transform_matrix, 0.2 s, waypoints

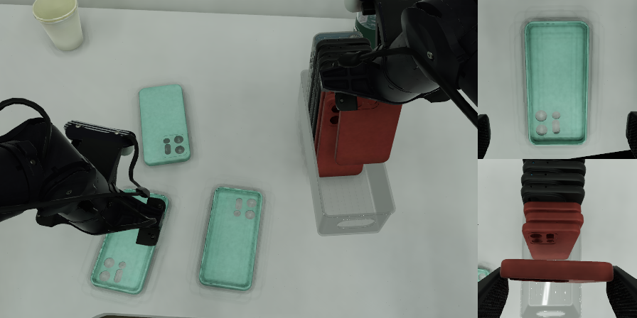R 387 -158 238, 44 2 -90, 15 -99 5, 72. L 257 150 102, 18 -3 -98, -11 -99 0, 98. Camera 20 -28 691, 50 4 -86, 8 -100 0
right matrix: 0.886 0.148 0.439 0.387 0.155 -0.988 0.020 -0.158 0.437 0.051 -0.898 0.238; gripper: 0.072
left matrix: 0.976 -0.111 0.185 0.257 -0.108 -0.994 -0.025 0.150 0.186 0.005 -0.982 0.102; gripper: 0.098

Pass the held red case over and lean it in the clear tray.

right matrix: 0.900 0.185 0.395 0.397 0.161 -0.983 0.093 -0.155 0.406 -0.020 -0.914 0.237; gripper: 0.061
left matrix: 0.972 -0.122 0.199 0.257 -0.119 -0.993 -0.026 0.151 0.200 0.001 -0.980 0.100; gripper: 0.100
